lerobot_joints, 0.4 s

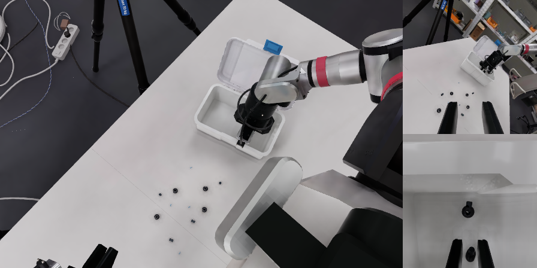R joints -22 -59 42 -83 109 -49 3, 224 -325 29, -3 23 -97, 98 17 1, 18. L joints 0 42 5 -102 -63 -67 -39, 278 183 272, 27 -92 -30, -69 -40 61, 28. Camera 151 19 940, 19 -24 -95, -78 -62 0
{"right_j1.pos": -21.5, "right_j2.pos": -58.9, "right_j3.pos": 41.9, "right_j4.pos": -82.8, "right_j5.pos": 108.9, "right_j6.pos": -49.1, "right_j7.pos": 3.3, "right_grip.pos": 20, "left_j1.pos": -0.1, "left_j2.pos": 41.9, "left_j3.pos": 4.7, "left_j4.pos": -102.4, "left_j5.pos": -62.8, "left_j6.pos": -67.1, "left_j7.pos": -38.7, "left_grip.pos": 32}

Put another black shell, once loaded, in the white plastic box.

{"right_j1.pos": -20.7, "right_j2.pos": -61.9, "right_j3.pos": 41.3, "right_j4.pos": -87.8, "right_j5.pos": 109.0, "right_j6.pos": -50.3, "right_j7.pos": 6.3, "right_grip.pos": 21, "left_j1.pos": -0.1, "left_j2.pos": 41.9, "left_j3.pos": 4.7, "left_j4.pos": -102.4, "left_j5.pos": -62.8, "left_j6.pos": -67.1, "left_j7.pos": -38.7, "left_grip.pos": 32}
